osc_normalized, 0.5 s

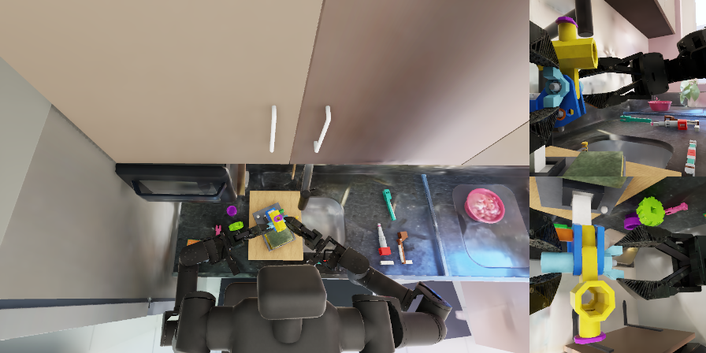R 373 -43 168, 63 76 -14, 14 7 99, 25. L 343 36 166, 40 -92 1, 4 1 -100, 45. Camera 77 58 1347, 39 -1 -92, 0 -100 1

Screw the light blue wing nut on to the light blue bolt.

[-0.001, -0.004, 0.000, 0.000, 0.000, 0.000, 0.14, 0.001, 0.001, -0.001, 0.000, -0.001, -0.001, -0.19]
